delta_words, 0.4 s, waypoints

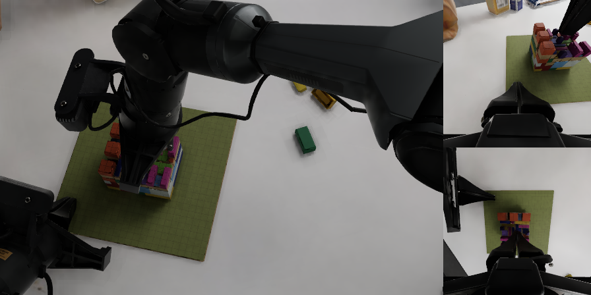R -102 618 272, -18 98 -3, 21 7 98, 0. L -201 674 217, 21 68 70, 96 0 -29, 0. Camera 688, -2 92 40, 100 2 0

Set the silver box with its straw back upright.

R right 8 up 39 away 36 tipaway 11 cw 9 tipleft 11 open 52 L left 1 down 4 near 4 tipnear 2
